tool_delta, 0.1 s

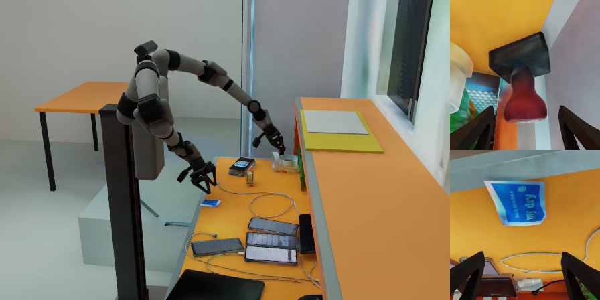R -56 758 1643, 49 86 -15, 29 0 96, 73. L 277 752 2111, 55 83 6, -11 0 99, 60. Camera 828, 0 34 94, 100 0 0

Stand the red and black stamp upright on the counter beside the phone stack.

R500500500500500500501 L503499507501502501499
